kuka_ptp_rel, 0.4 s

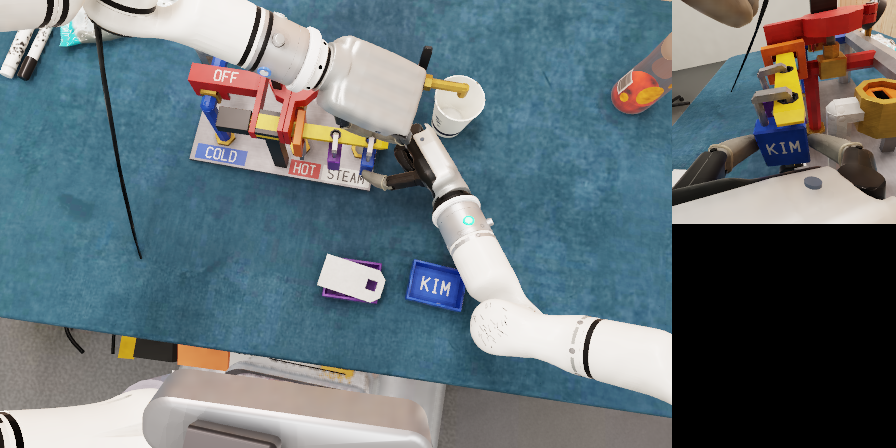R joints 33 -99 15 -87 -59 51 22, 376 -58 105, -4 97 -24, 98 0 -18, 40, tips -4 67 126, -2 129 133, -9 86 77, -27 85 72, -46 91 69. L joints -94 -77 2 -63 135 50 -41, 373 -54 195, -1 0 -100, -9 -100 0, 0, tips -2 84 129, 0 110 136, 10 86 85, 28 87 81, 46 93 78. Camera 127 -52 755, 22 4 -97, 15 -99 -1

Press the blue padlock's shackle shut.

R: PTP_REL {A1 -0.21, A2 -0.28, A3 -0.12, A4 0.22, A5 -0.45, A6 0.18, A7 0.14}
R: GRIP(54.2)
R: SET_thumb({thumb_x 0.1, thumb_y -2.0, thumb_z 0.3})
R: SET_index({index_x 0.0, index_y 2.1, index_z 0.4})
L: PTP_REL {A1 -0.05, A2 -0.03, A3 0.07, A4 0.04, A5 0.00, A6 0.08, A7 -0.02}
